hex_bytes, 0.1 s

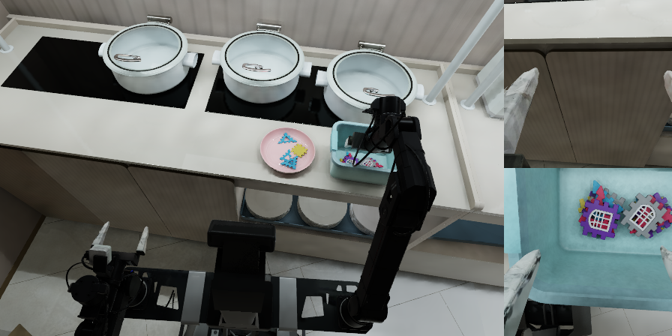R 349 743 531, 2 90 43, 99 5 -15, 96. L -336 782 281, 8 6 100, 99 6 -9, 99. Camera 894, 1 85 52, 100 -1 0

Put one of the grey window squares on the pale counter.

8058938837CB7E180F000800800800800800800000
